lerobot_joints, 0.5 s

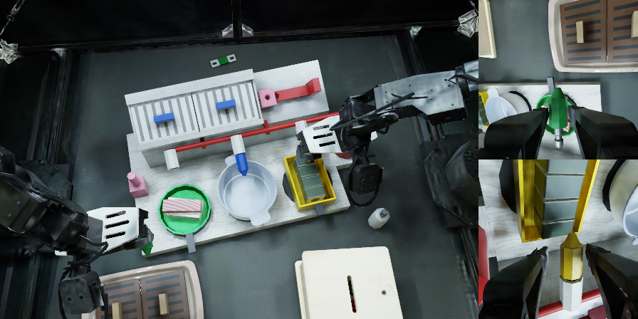R joints -7 -10 42 -4 34 -109, 55 -123 100, 9 38 -92, -30 89 34, 36. L joints -32 -19 40 16 50 47, -116 184 154, 0 -40 -92, -3 92 -40, 21. Camera -283 18 805, 42 0 -91, -5 -100 -2
{"right_j1.pos": -7.4, "right_j2.pos": -9.9, "right_j3.pos": 41.9, "right_j4.pos": -4.4, "right_j5.pos": 33.8, "right_j6.pos": -109.1, "right_grip.pos": 57, "left_j1.pos": -32.1, "left_j2.pos": -19.4, "left_j3.pos": 40.1, "left_j4.pos": 16.3, "left_j5.pos": 49.6, "left_j6.pos": 46.8, "left_grip.pos": 33}

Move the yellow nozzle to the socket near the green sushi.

{"right_j1.pos": -7.1, "right_j2.pos": -13.5, "right_j3.pos": 41.8, "right_j4.pos": -4.0, "right_j5.pos": 37.4, "right_j6.pos": -109.4, "right_grip.pos": 58, "left_j1.pos": -16.1, "left_j2.pos": -12.6, "left_j3.pos": 42.3, "left_j4.pos": 10.8, "left_j5.pos": 39.5, "left_j6.pos": 65.2, "left_grip.pos": 0}
